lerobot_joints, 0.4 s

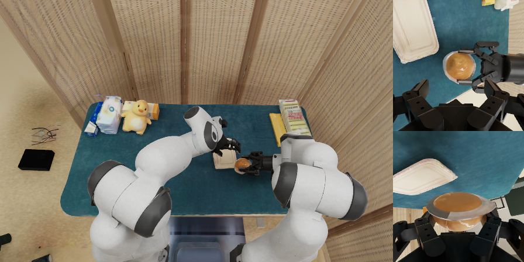R joints 17 6 -33 -149 73 110 -6, 411 -176 149, 16 86 -48, -94 28 18, 66. L joints 18 -3 -49 -135 -52 137 -33, 417 -102 235, -6 -56 -83, -9 -82 56, 85. Camera -117 39 1242, 54 2 -84, 6 -100 2
{"right_j1.pos": 16.6, "right_j2.pos": 5.9, "right_j3.pos": -33.4, "right_j4.pos": -149.1, "right_j5.pos": 73.4, "right_j6.pos": 110.2, "right_j7.pos": -5.8, "right_grip.pos": 77, "left_j1.pos": 17.6, "left_j2.pos": -2.8, "left_j3.pos": -48.9, "left_j4.pos": -135.2, "left_j5.pos": -51.6, "left_j6.pos": 136.8, "left_j7.pos": -32.8, "left_grip.pos": 100}

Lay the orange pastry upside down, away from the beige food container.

{"right_j1.pos": 13.1, "right_j2.pos": 2.7, "right_j3.pos": -36.3, "right_j4.pos": -154.0, "right_j5.pos": 80.8, "right_j6.pos": 113.7, "right_j7.pos": 31.2, "right_grip.pos": 78, "left_j1.pos": 17.9, "left_j2.pos": -4.5, "left_j3.pos": -48.1, "left_j4.pos": -135.4, "left_j5.pos": -52.0, "left_j6.pos": 134.9, "left_j7.pos": -32.2, "left_grip.pos": 100}
